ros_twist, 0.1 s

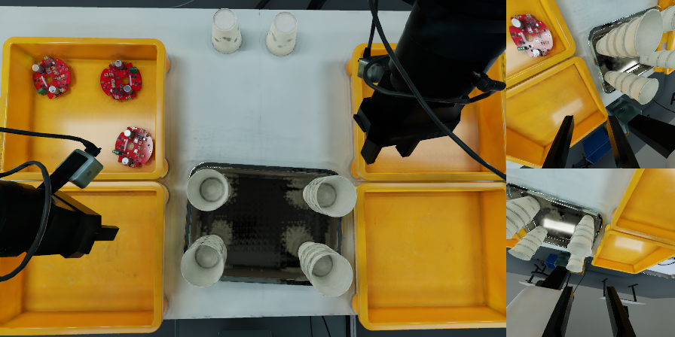R 343 -193 288, -57 0 -82, 18 -98 -13, 43. L 237 240 204, -16 -34 -93, -39 -84 38, 45. Camera 293 8 691, 7 -3 -100, -1 -100 3

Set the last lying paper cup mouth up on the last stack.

right_twist: {linear: {x: -0.007, y: -0.005, z: -0.012}, angular: {x: 0.00, y: 0.00, z: 0.00}}
right_gripper: {position: 0.045}
left_twist: {linear: {x: 0.000, y: 0.000, z: 0.000}, angular: {x: 0.00, y: 0.00, z: 0.00}}
left_gripper: {position: 0.045}
